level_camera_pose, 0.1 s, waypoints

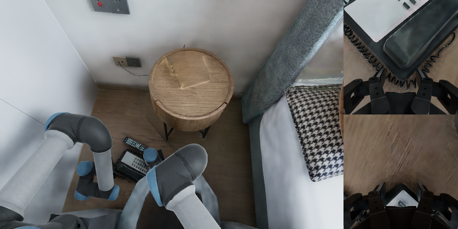R -133 1308 217, -6 100 -3, 33 -1 -94, 52. L -374 1294 186, 31 94 11, 33 0 -94, 52. Camera 1343, 0 91 41, 100 0 0
R467827304494600497533499406052 L407824297531594511533500406052

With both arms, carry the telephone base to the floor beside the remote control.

R464826306492600498532500405052 L408824297532594511532500405052
